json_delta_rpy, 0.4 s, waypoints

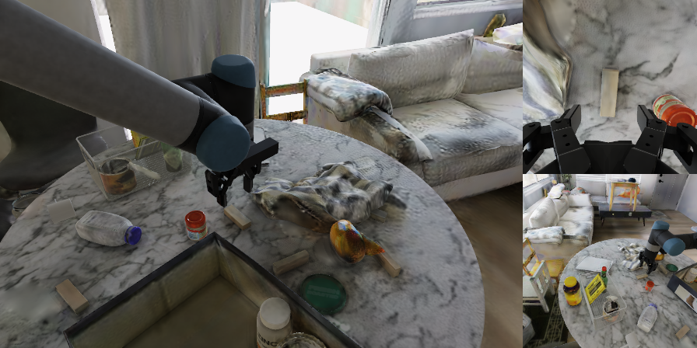R 611 -109 79, 1 6 -100, -98 19 0, 64. Camera 143 -511 572, 66 47 -58, 58 -82 0

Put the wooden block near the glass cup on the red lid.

{"arm": {"position": {"x": 7.2, "y": -1.0, "z": -24.6}, "rotation": {"roll": -3.4, "pitch": 0.8, "yaw": -3.6}}}
